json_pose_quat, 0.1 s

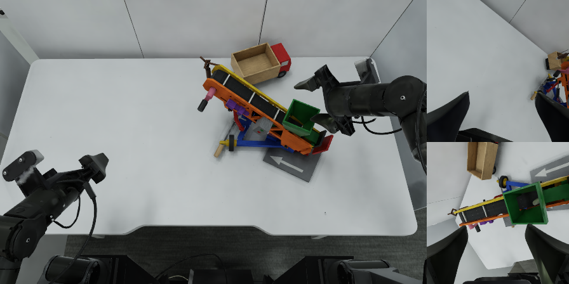R 347 -197 274, 43 47 -77, -58 -50 -64, 78. L 197 271 258, 69 -11 -72, 35 -82 45, 90. Camera 2 -3 847, 40 2 -92, 1 -100 -2
{"right": {"position": [0.347, -0.197, 0.274], "rotation": [0.322, -0.860, 0.380, -0.109], "gripper": 0.078}, "left": {"position": [0.197, 0.271, 0.258], "rotation": [0.157, 0.891, 0.254, 0.343], "gripper": 0.090}}

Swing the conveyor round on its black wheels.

{"right": {"position": [0.349, -0.196, 0.278], "rotation": [0.320, -0.890, 0.285, -0.155]}, "left": {"position": [0.196, 0.271, 0.257]}}
